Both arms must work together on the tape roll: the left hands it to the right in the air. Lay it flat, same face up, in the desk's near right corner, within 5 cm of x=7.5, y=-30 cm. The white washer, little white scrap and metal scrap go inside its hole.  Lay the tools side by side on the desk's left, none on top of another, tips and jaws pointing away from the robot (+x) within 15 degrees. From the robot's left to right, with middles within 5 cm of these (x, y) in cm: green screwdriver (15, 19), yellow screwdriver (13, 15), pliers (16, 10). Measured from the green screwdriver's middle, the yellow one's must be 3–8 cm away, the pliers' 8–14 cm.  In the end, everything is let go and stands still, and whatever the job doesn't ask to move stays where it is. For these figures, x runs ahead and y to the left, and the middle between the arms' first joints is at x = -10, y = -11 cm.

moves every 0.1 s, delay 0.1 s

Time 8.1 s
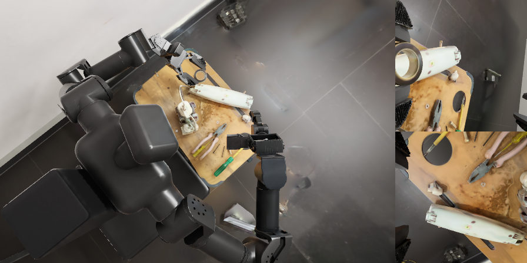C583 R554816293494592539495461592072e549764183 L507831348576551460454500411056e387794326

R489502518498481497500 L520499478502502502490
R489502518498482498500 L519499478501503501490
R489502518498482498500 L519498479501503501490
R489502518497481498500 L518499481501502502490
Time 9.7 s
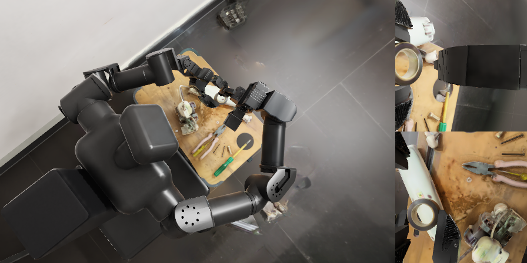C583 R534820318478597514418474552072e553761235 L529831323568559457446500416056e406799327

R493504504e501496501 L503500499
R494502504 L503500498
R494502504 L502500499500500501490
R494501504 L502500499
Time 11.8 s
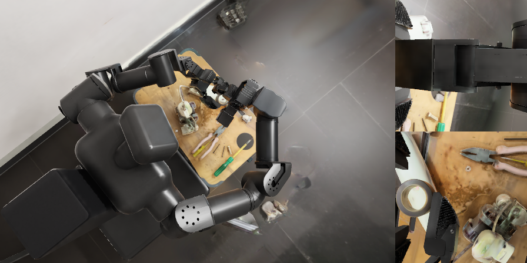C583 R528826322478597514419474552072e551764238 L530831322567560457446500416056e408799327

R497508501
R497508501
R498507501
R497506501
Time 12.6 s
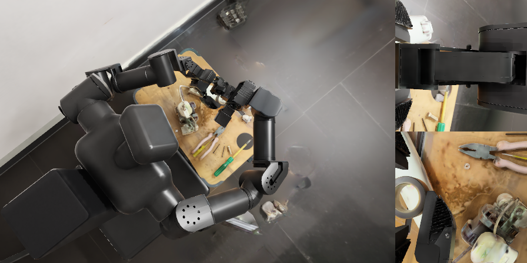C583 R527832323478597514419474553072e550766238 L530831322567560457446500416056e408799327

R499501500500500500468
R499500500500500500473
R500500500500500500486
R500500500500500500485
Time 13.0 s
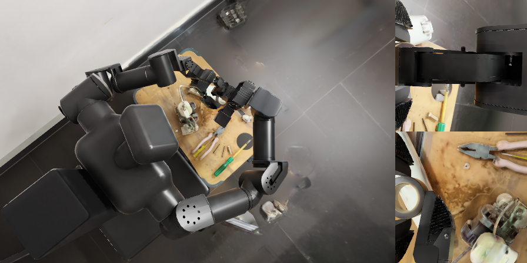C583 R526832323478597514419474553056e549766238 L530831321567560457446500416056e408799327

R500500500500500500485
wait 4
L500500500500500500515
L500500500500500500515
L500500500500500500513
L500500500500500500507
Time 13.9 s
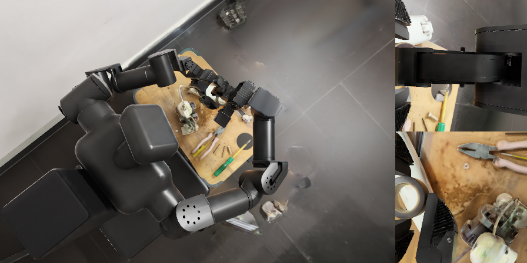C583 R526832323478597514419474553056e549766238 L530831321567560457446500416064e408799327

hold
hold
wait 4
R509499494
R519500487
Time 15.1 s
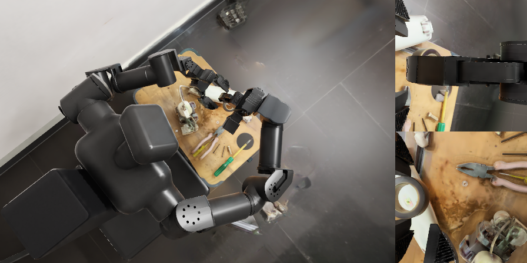C583 R534832317478597514419474552056e552765233 L530831321567560457446500416071e408799327

R513502476 L500502478511518501500
R511502474499501500490 L500504479512518501500
R509502473499503499490 L497508478512517502500
R506503473499505499490 L497509477511517501500
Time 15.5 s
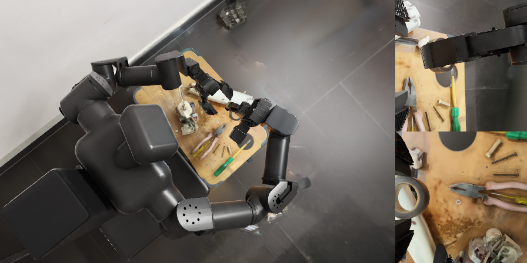C583 R541833306479597513420475554056e555764223 L530831313555568452427512433071e413796335

R503504473499504499490 L495510480511518501500
R501503473500503500490 L495510485512518502500
R501503472500503500490 L495509489512517502500
R502503471499503499490 L496509490511517501500
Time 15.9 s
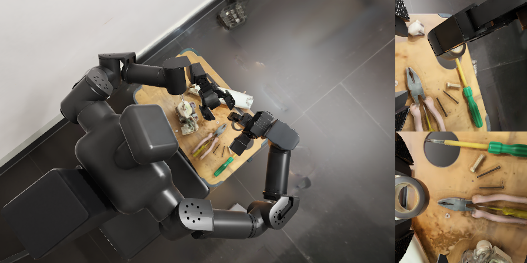C583 R543834295481597514423477559056e556765211 L529834305542577452413519455071e419793341

R501503472499503499490 L494511490511517501491
R501503473500503499490 L493512490512517502491
R501504473500503500490 L492514489512517502492
R501503472499503500490 L493514488511517501500
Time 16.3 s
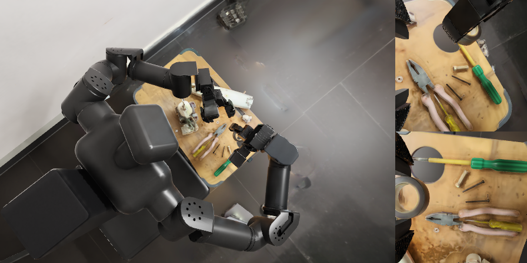C583 R545836283483598514425478562056e555763199 L527838301529585456405523481064e425790344

R502503472499504499490 L492515487511517501500
R501503473499503499490 L492515487511517501500
R500503474499503500490 L492515486511517502500
R501503475500503499490e492495475 L492515488512517502500
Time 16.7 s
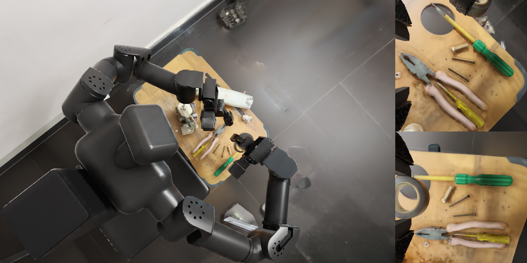C583 R546837272485598513428480566056e553760188 L524844296519591464403523508062e431788345

R502503474500503499490e492493475 L493514487512517501500
R500503475500503500490 L492515487511517501500
R502503475499503499490 L492515487511518502500
R501503477 L492515489511517502500
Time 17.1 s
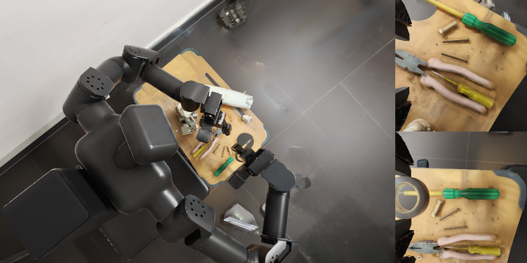C583 R547838262487598514431481569056e551757179 L522850291510597476408518534062e438787344

R500502486500501500490 L495509493507510501500
R500501488500502500490 L495508494506509501500
R500501487 L495509495507510501500
R501502486499502500490 L495509493507510501500
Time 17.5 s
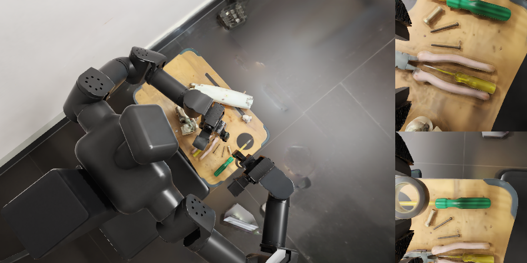C583 R547839256487598514432481571056e549753173 L520853287506599485415513551062e444785343

R500501492 L496506496504506501500
R500501494 L496505496504505501500e510493502
R500501495 L496506497504506501500e511492503
R500501494 L497505496504506500500
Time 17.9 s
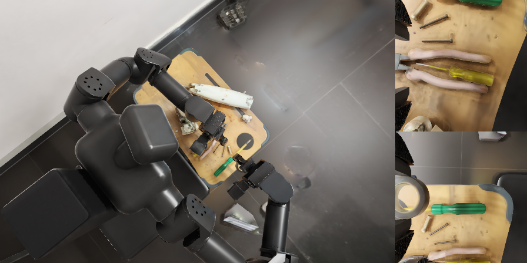C583 R548839252487598513433482572056e548750171 L519856285504600491420508559062e447784342

R500500495 L497505498504505500500
R500500495500501499490 L497505497503505501500
R500501494 L497505497503505501500
R499501495 L497504498503504501500
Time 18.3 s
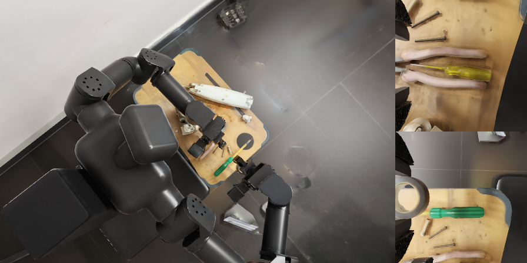C583 R548839250488598513434482573056e548749169 L518857284503600495424505565062e450783341

R500500498 L498503499502502500500e506495502
L499501501e504495503
L499500502
L498501501
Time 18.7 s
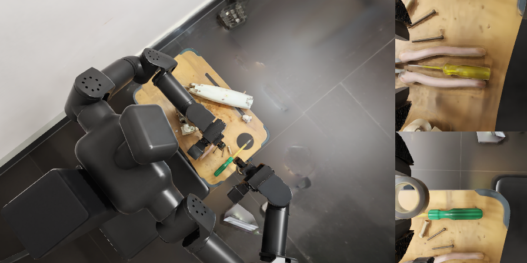C583 R548839250488598513434483573056e548748169 L518858283503600497426504567062e452782341

L498501501
L498501501
L498501501
hold
hold
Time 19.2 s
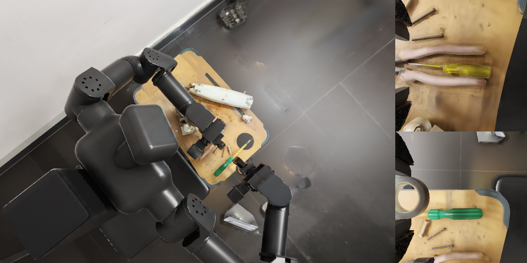C583 R548839250488598513434483573056e548748168 L517858283503600498426504567062e452782341

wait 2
L501509501
L501518503
L501520502
L501517499
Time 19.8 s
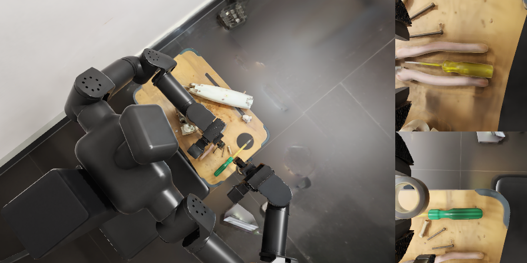C583 R548839250488598513434483573056e548748168 L517862284503600497426504567062e452782341

L501509498500501500469
L500503499500501500469
L502500499500501500474
L501500499500500500479
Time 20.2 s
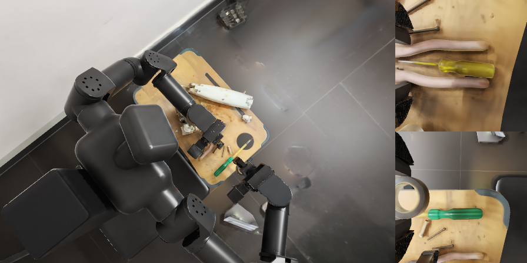C583 R548839250488598513434483573056e548748168 L517866284502600498426503567052e452783340

L501500499500500500479
L501500500500500500479
L501479500
L501458500
L506465499
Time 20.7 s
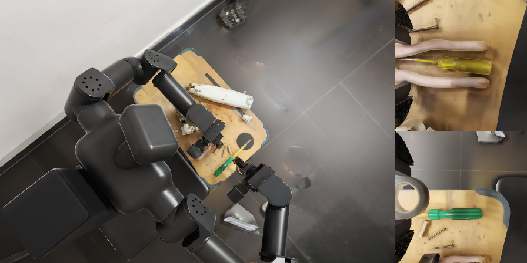C583 R548839250488598513434483573056e548748168 L516861284501600498426502568052e452782340

L506486500
L501499501
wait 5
L498484503
L496470505
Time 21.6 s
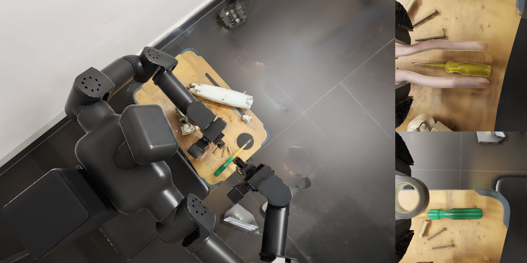C583 R548839250488598513434483573056e548748168 L517855284502600498426503568052e452780342

L498462505
L499475503
L494478508500501499490e500482518
L486476513500502500490e496476524
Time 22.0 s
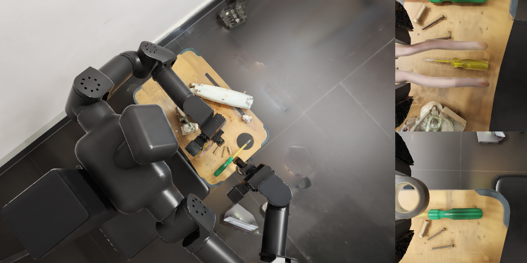C583 R548839250488598513434483573056e548748168 L515843286502600497426503568052e451777346

L486471518
L490481512
L489482513500502499490
L484478516e489475523
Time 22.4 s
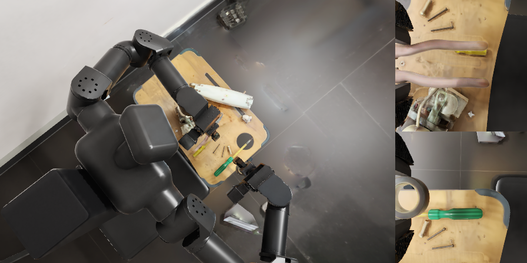C583 R548839250488598513434483573056e548748168 L510834291502600497428503569052e449770354

L481475521e487469526
L490484514
R490506500499503500490 L489490513501502500490
R481511500497506499490 L483490515e484481516
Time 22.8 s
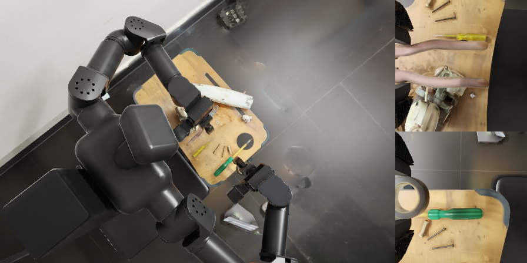C583 R548839250489599513435483574056e547748168 L504826297502600497429503570052e443762362

R472514498496506499490 L480490521500502500490e478477519
R471514500497506499490 L481492522
R470514500497505499490 L479496521
R470514500497505500490 L479498520500502500490
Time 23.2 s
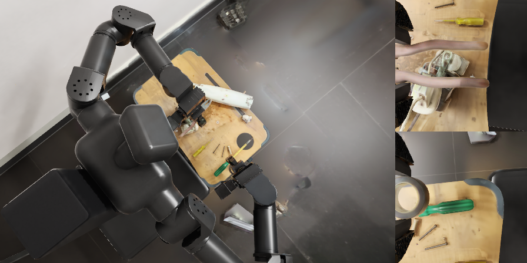C583 R540844250493599510442488580056e546750167 L496823305502600497431503572052e435755368

R471513501498506500490 L479499520e471484511
R472513500497506499490 L480500521e470483510
R470513500497506499490 L478500521500501500490
R470514501498506500490 L478501521500502500490
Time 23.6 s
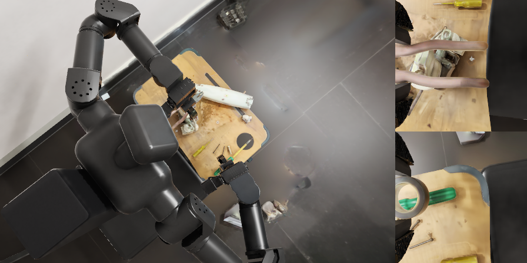C583 R530849250497600506449493586056e544756168 L487822313502600497432504573052e423750372

R470514500497506500490 L478501521
R471513500497506500490 L478501521
R470513501497506500490 L479501521500501500490
R472514499496507499490 L479501520
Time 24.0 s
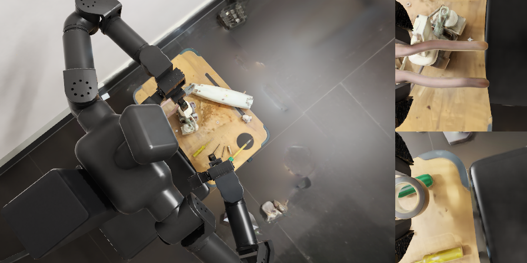C583 R520855250499600503458497591056e541764169 L478822321502600497433504575052e409746373

R477519500498505500490 L479504520500502500490
R483524499 L479506520
R493523498 L481512520500501500490
R496519498 L482517518501501500490
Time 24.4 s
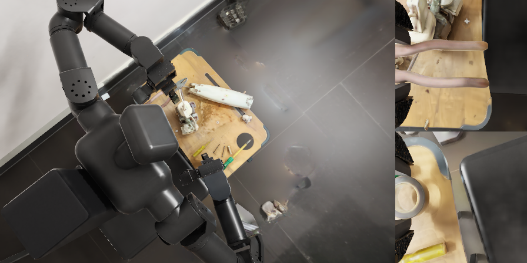C583 R513862250500600501463499593056e536772171 L470824329503600497436504576052e397742371

R499511499 L484523514
R498505499 L486526510499501501490
R498501500500499500514 L488529508499502501490
R498501500500499500513 L489530507
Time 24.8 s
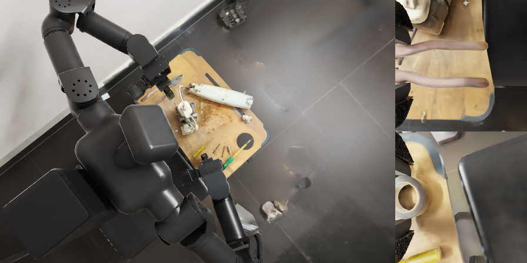C583 R513865250500600500463500593056e536773172 L465833334503600497437504578052e392742370

R498501499500500500511 L490530506
R499501500500500500506 L491530505500502501490
R499490500 L493530502
R499479500 L494531500
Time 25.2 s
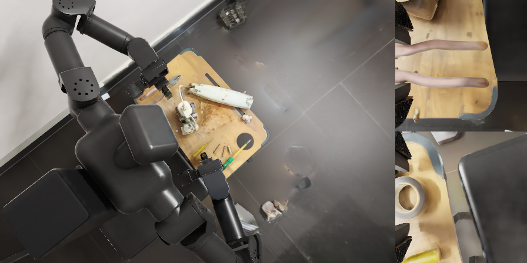C583 R512865250500600500463500593068e536773172 L462844337503600498438504579052e392745369

R502476501 L497531498e506517498
R502481502 L499529497e507518498
R502489501e499499498 L501519495
R502493501 L501515495
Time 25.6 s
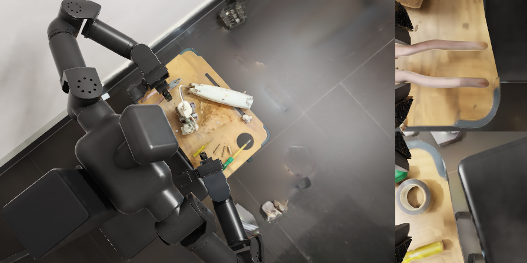C583 R512858250500600500462500593068e537771171 L462855337502600498439503579052e394750369

R500494500 L502515496
R500494500 L501515495
R500495499 L501513496
R502497499 L500510497
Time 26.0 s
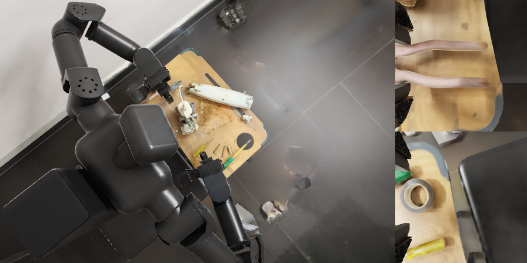C583 R512855250500600501462500593068e536770170 L463860336502600498439503579052e396753368

R501498500 L499508498
R501498499 L499507498
R501498500 L500507498
R502498500 L500508498
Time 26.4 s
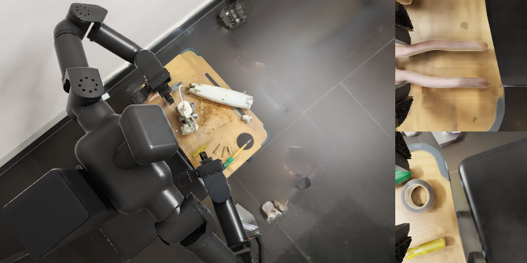C583 R512855250500600500462500593068e537770170 L463863335502600498439503579052e398754368

R502498500 L499508498
R502498500 L499507498
R502499499 L499504498499500500514
R502499499 L499502499499500500507
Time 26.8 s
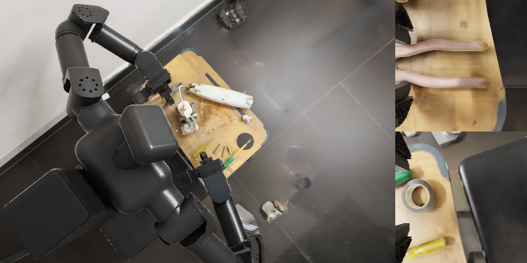C583 R512854250500600500462500593068e537770170 L464865335502600497439504579052e399755368

L498501499500500501506
L498501500
hold
hold
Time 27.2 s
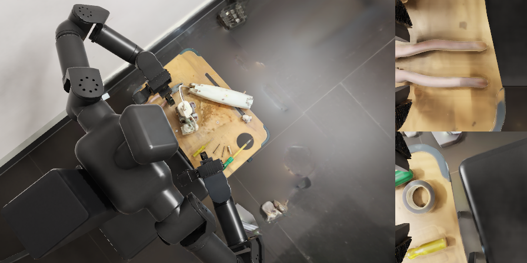C583 R513854250500600500463500593068e537770170 L463865335502600497439503579058e399755368

hold
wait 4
R487487514500501500460 L499487500
R475475528500502500460 L499473501
R471476533502501502460 L499473507500494499462
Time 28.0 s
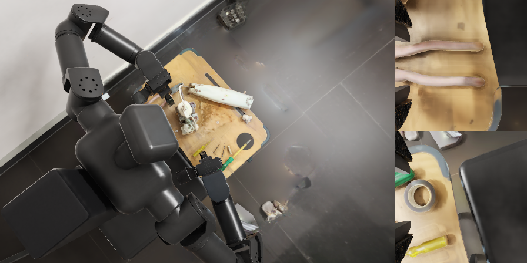C583 R510851253501600499464502593054e536773172 L463862334501600497439503579058e398754368

R478485525501500501477 L499481512501487499462
R482491521500501500490 L495492515501482500468
R480493522e497518527 L495499514500480500486
R481497521e498516529 L494502515500480501500
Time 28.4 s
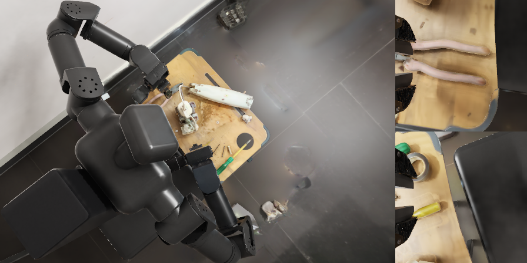C583 R501844263500600500466500594023e532784183 L462856339502600498425503566023e392750368

R481499522 L494502514500480501500
R480502521500501500500 L494502514501480500500
R480504521 L494502514500480500500
R481505521 L494502513500480501500
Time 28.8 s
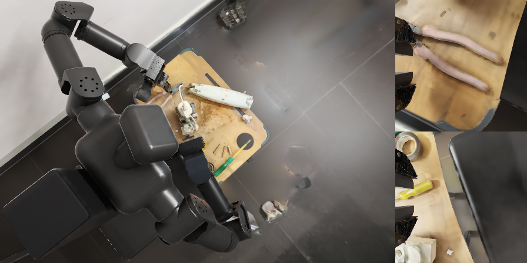C583 R494844270500600500467500594023e530790193 L460857344502600499410502544022e388749367

R482505521500500500500 L495501515501480501500
R482507520 L494501514500481500500
R482509520500501499500e499503534 L494502514500481500500
R482509520e497503533 L494502514500481501500
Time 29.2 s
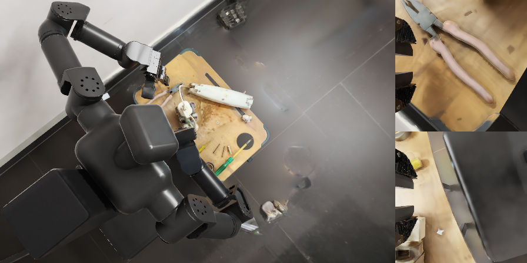C583 R486846280499600500468500595023e531792208 L457858350501600499401501514022e385748366

R482509521 L496501512500482500500
R482509520500501500500 L496501513501482500500
R482509520 L495501513501483501500
R489507511e499497522 L497501507500490500500
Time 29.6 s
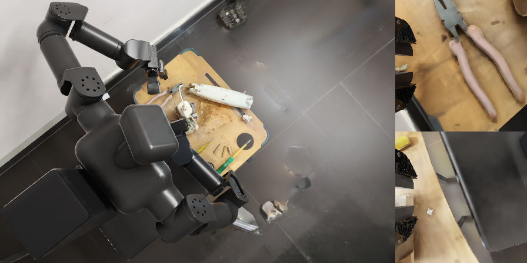C583 R479848287500600500469499595023e528794218 L455859355501600500400501491022e384748365

R493510509e505494519 L499501506500492500500
R498513511500500499500 L497501508500490500500
R495513511 L498500509501490500500e496503497
R497508506 L498500506501495500500
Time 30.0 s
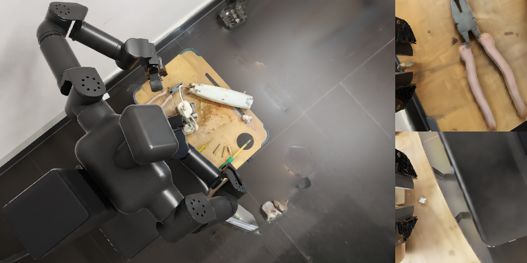C583 R476853292499600500470500595023e528793226 L454859358500600500403500474022e384748365

R499508502e506494510 L498500503500496500500
R501509501e509492509 L498500504500496500500
R505508502 L499500505500496500500
R503507501 L499500504501496500500
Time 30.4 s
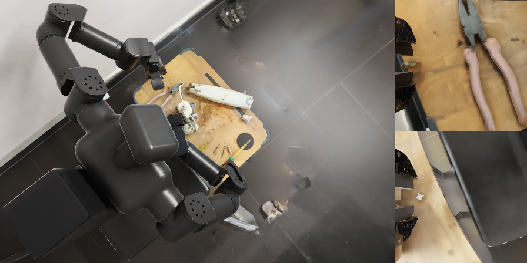C583 R476856293499600500470500595023e529791228 L454859359500600499405500469022e383749365

R502507501 L499500504501497500500
R502507501e506494507 L500500502500498500500
R502507500e508492509 L500500502500497500500
R503506502 L500500503500497500500
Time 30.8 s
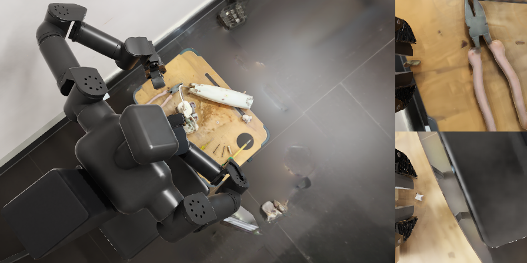C583 R476858294499600500471500596023e530790229 L453860360499600500406499465022e383749365

R501504501
hold
hold
hold
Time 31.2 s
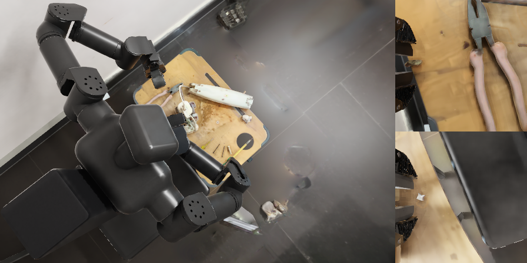C583 R477859294499600500470500595023e531789230 L453860361499600500407499463022e384749365

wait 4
R499502500
R499505500
R499506499
R498506498
R498506498e502497506
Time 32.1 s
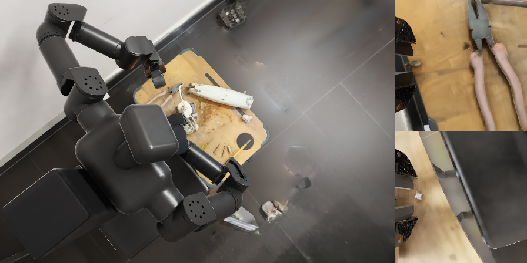C583 R477861294500600500470500595023e531789231 L453860361500600500407499463022e384749365

R498505499e503496507
R501505500
R500506500
R500506499
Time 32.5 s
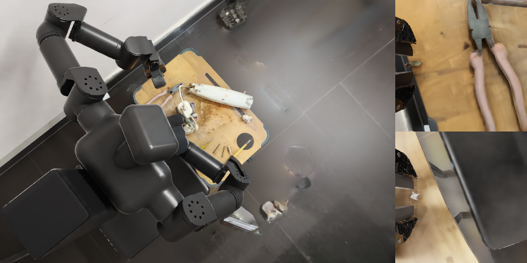C583 R476863294500600500470500595023e532789232 L453860361500600500407499463022e384749365

R499504499
R499503499
R499503499e502497505
R499503499e502497505
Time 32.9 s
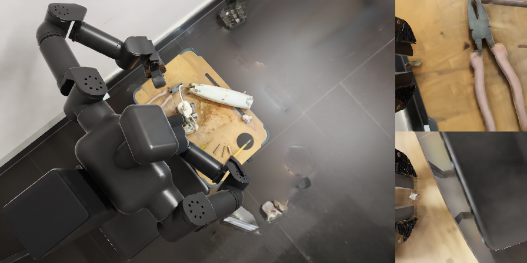C583 R476865294499600500470500595023e531789232 L453860361500600500407499463022e384749365

R501502500
R500503500
R500503500
R499503499
